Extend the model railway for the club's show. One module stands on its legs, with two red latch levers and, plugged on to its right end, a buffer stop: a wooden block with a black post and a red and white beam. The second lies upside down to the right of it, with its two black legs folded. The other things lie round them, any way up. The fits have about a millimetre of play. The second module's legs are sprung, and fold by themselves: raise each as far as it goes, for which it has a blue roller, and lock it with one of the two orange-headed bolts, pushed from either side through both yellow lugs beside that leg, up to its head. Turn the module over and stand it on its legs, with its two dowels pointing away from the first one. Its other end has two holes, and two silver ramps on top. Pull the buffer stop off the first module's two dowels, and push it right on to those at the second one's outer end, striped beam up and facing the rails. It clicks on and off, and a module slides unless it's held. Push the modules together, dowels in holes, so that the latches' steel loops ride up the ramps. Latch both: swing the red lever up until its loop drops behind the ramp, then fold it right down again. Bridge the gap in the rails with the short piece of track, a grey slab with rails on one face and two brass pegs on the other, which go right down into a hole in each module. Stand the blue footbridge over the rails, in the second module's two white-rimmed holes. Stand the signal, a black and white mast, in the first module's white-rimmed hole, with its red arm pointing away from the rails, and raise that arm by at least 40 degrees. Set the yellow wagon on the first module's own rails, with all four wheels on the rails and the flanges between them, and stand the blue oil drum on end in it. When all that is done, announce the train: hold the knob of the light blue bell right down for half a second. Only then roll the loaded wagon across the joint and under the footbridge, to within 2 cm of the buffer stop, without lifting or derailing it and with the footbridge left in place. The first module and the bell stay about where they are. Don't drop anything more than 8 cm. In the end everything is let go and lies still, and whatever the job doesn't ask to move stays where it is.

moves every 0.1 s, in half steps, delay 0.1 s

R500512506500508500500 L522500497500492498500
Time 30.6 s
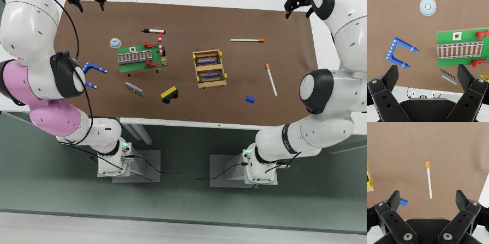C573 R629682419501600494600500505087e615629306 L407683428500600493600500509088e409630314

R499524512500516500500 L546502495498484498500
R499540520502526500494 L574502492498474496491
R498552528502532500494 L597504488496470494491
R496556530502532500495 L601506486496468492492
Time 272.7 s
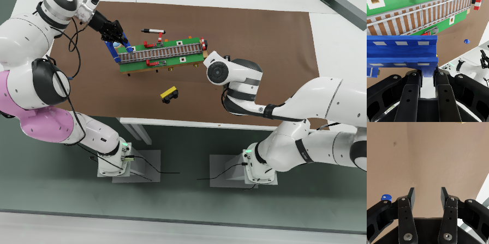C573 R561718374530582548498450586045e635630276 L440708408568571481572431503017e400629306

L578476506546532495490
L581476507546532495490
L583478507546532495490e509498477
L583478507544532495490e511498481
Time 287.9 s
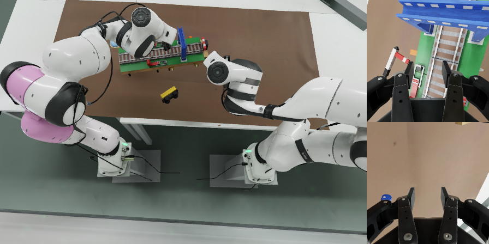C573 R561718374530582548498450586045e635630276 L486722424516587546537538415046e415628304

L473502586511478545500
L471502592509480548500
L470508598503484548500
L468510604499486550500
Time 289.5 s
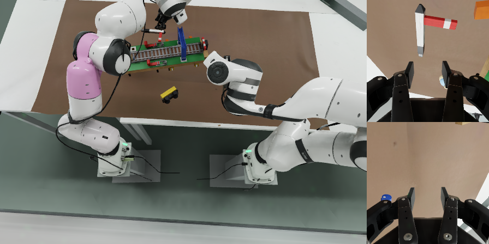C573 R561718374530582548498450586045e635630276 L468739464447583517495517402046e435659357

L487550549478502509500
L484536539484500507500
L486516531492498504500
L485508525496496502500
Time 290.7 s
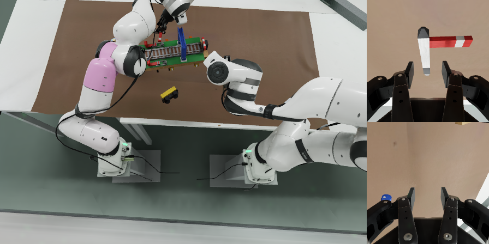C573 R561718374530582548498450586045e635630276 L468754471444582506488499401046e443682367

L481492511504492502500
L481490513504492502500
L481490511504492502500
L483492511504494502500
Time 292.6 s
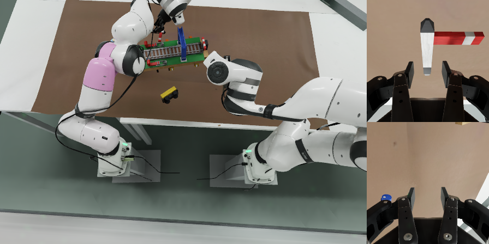C573 R561718374530582548498450586045e635630276 L463757472442581504492500400046e442684369

L484522503
L486520503
L486518503
L488514503
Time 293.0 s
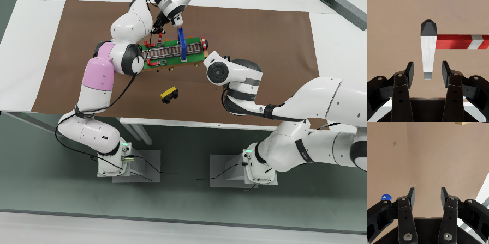C573 R561718374530582548498450586045e635630276 L461760473442581504492499400046e440684369

L490508501
L494504500
L496500500
L496500500
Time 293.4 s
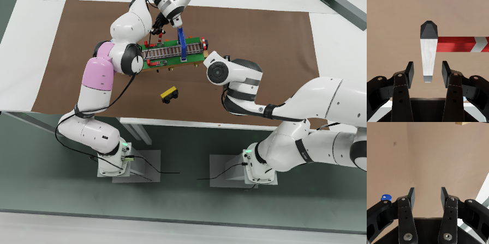C573 R561718374530582548498450586045e635630276 L460762473442581504492499400046e440684370

L496498500
L494498498
L494500496
L496502496
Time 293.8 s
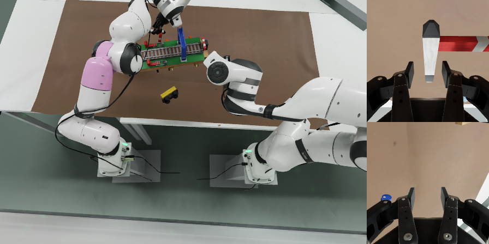C573 R561718374530582548498450586045e635630276 L460762473443582505491501400046e439682369

L498502496
hold
hold
hold
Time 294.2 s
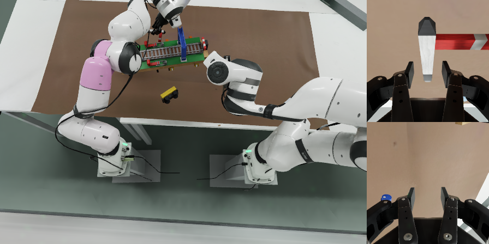C573 R561718374530582548498450586045e635630276 L460762473443582506491500400046e439681369

hold
hold
L500500502500500500460
L500500502500500500460
L502500502500500500460
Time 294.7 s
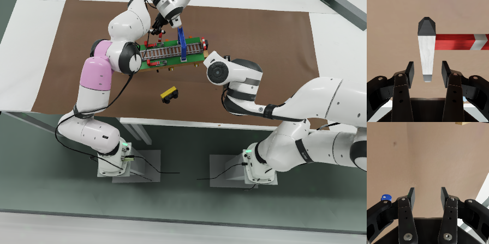C573 R561718374530582548498450586045e635630276 L459762473443582506491500400037e438681369

L502500502500500500471
L502500502500500500484
L502500502500500500484
L502500502500500500484
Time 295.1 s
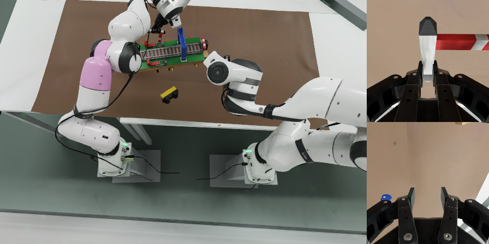C573 R561718374530582548498450586045e635630276 L459762473442582506491501400016e439681369

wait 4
L502482500
L502466500
L500446496502496494490
L495430488503494488490
L493428480509488475490
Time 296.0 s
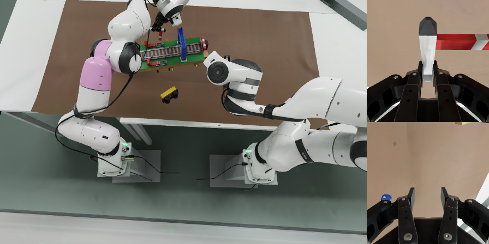C573 R561718374530582548498450586045e635630276 L460758474444582507491503400016e438679368

L488432473516480465490
L486442465522476461490
L481448453524472461490
L481454443526468464490
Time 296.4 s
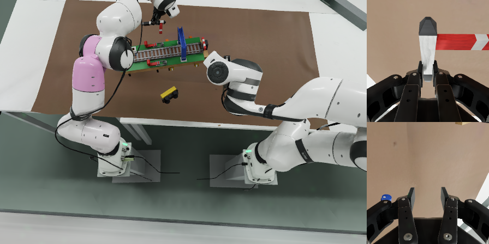C573 R561718374530582549498450586045e635630276 L460748476457589512502514401016e432668365

L484460437526466468490
L486466433528464472490
L486468433529464476490
L486468431529462478490
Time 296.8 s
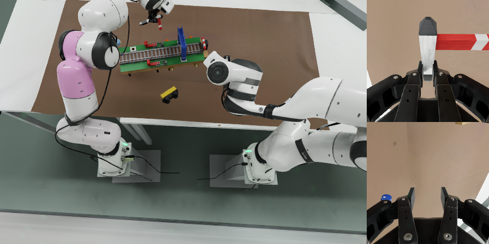C573 R561718374530582549498450586045e635630276 L458741474469593520523528407016e423654357

L484466431529462480490
L482464431529460482490
L480464433531458484490
L476464433531458486490
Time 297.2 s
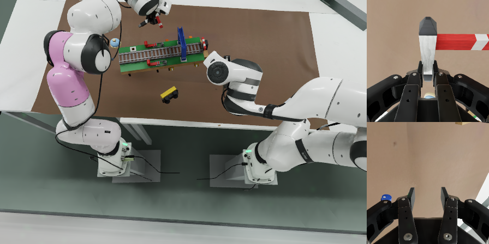C573 R561718374530582549498450586045e635630276 L457736468474592530545539419016e420645347

L474464435531458488490
L470462438534458492490
L471462440534456494490
L472462439534456496490
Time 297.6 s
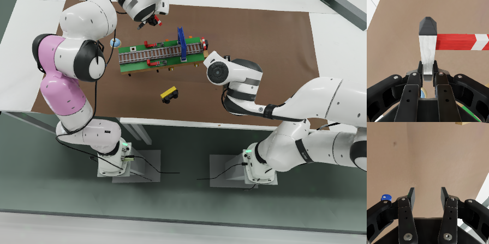C573 R561718374530582549498450586045e635630276 L455730463473589538565546440016e419638337

L476462439532456498490
L477460441532458498490
L475460441532456498490
L471460442530456500490
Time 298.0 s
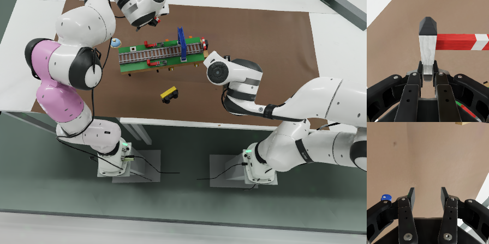C573 R561718374530582549498450586045e635630276 L452725457466583545579551465016e419635329

L469458440530454502490
L469466440528454502490
L471476440528452502490
L471482442528452504490
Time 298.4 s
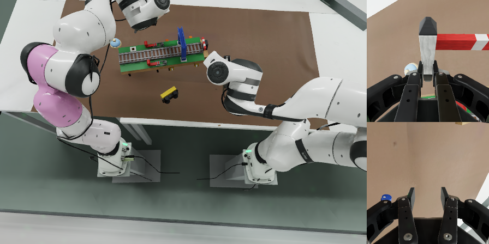C573 R561718374530582549498450586045e635630276 L449720452457577547586551494016e419632323

L473486443528452504490
L475488445528454504490
L477486447530454504490
L475484447530454506490
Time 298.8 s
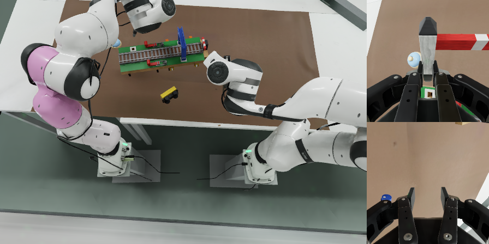C573 R561718374530582549498450586045e635630276 L446719446446572544584549523016e420632321

L477482449528452506490
L479484451528452506490
L482484457528454506490
L484488465528454506490
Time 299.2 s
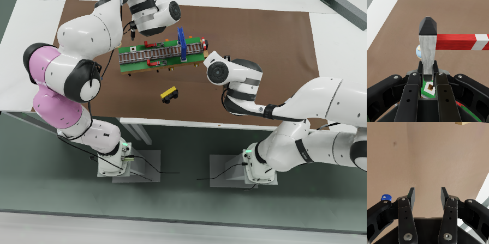C573 R561718374530582549498450586045e635630276 L442718439436566538574543551016e421632321

L488492471526452507490
L491498476526452507490
L495504478526452505490
L501506486516466505490
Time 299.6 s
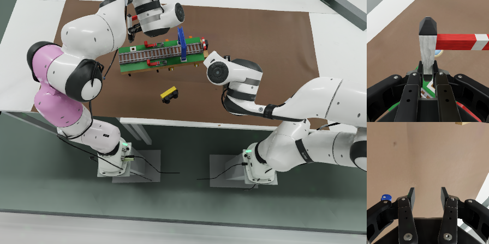C573 R561718374530582549498450586045e635630276 L439717434427561529558534574016e422633323

L503506486516466505490
L503504484516462503490
L505502484514468503490
L507504482514464501490
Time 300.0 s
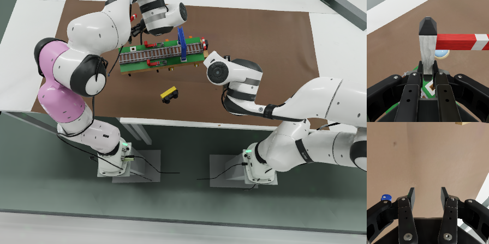C573 R561718374530582549498450586045e635630276 L437718432421558522543526586016e424635328

L505506480516460501490
L505508480518452501490
L505510482520450501490
L507508488512462499490
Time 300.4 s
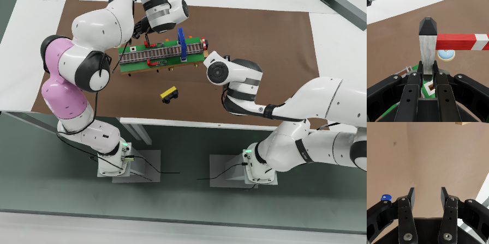C573 R561718374530582549498450586045e635630276 L436718430418557511525516595016e426637332

L510506491506478500490
L510502491500488502490
L507498488498494502490
L507496486
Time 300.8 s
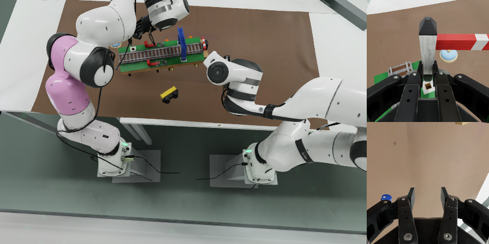C573 R561718374530582549498450586045e635630276 L437720431418557505514512598016e427640336

L507496486
L505498490
L504500494
hold
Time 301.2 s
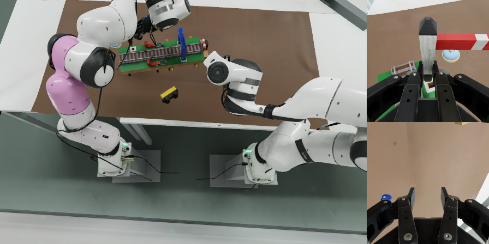C573 R561718374530582549498450586045e635630276 L437719429417556504513512598016e428640336

hold
hold
hold
hold
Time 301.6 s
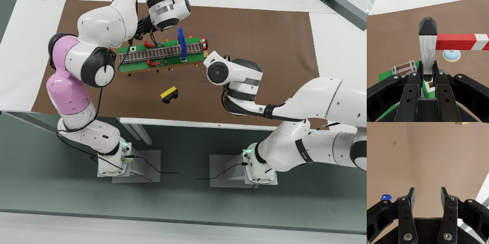C573 R561718374530582549498450586045e635630276 L438719429417556503512513598016e428640337

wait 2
L500502500504492500490
L500506500508486500490
L500512500510478499490
L500518502512472499490
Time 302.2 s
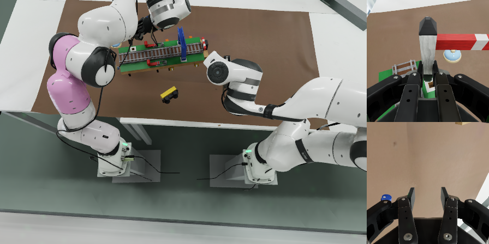C573 R561718374530582549498450586045e635630276 L437719428417556501508510599016e428641338

L498522502514468499490
L500522504516468499490
L500522506514472499490
L502520504512476499490
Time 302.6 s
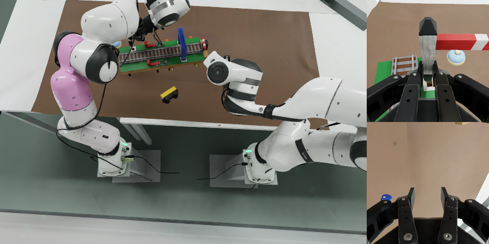C573 R561718374530582549498450586045e635630276 L437722428418557492492503600016e429643342

L502516504508482500490
L504516502506490500490
L502516502
L502514502
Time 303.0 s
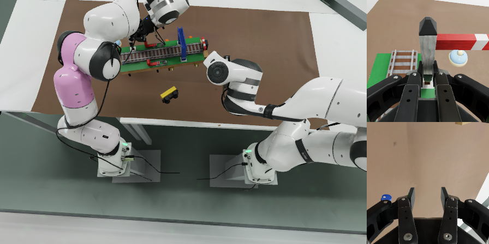C573 R561718374530582549498450586045e635630276 L437725428419558487483499599016e430646345

L502508502
L500506502
L500502502
hold
